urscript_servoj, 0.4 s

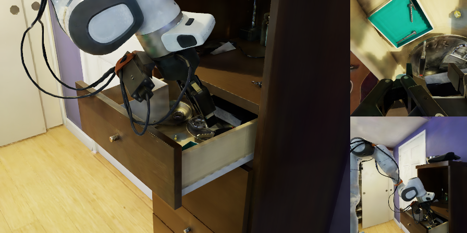R joints -10 2 -5 -146 -4 175 6, 548 -141 178, 44 -12 -89, 27 96 0, 52. Camera 124 -642 513, 51 73 -46, 82 -57 0
servoj([-0.1701, 0.0391, -0.0882, -2.5503, -0.0683, 3.0555, 0.1041])
rq_move(101)

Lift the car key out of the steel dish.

servoj([-0.1770, 0.0450, -0.0866, -2.5435, -0.0595, 3.0593, 0.0943])
